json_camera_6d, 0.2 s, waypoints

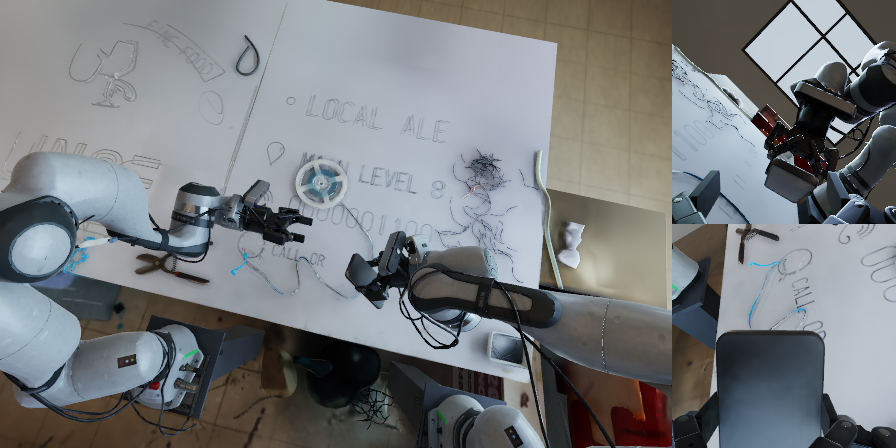R 73 146 941, -71 18 68, 36 -73 58, 81. L -72 18 913, 97 22 -6, -16 49 -86, 89. Camera 1076, 0 -25 -97
{"right": {"position": [0.073, 0.146, 0.941], "rotation": [-0.599, -0.658, -0.457, 0.365, -0.732, 0.576], "gripper": 0.081}, "left": {"position": [-0.072, 0.018, 0.913], "rotation": [0.162, -0.845, -0.509, -0.162, 0.487, -0.859], "gripper": 0.089}}

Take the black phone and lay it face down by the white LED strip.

{"right": {"position": [0.078, 0.171, 0.952], "rotation": [-0.724, -0.581, -0.373, 0.369, -0.782, 0.502], "gripper": 0.041}, "left": {"position": [-0.072, 0.018, 0.913], "rotation": [0.163, -0.845, -0.509, -0.162, 0.486, -0.859], "gripper": 0.089}}
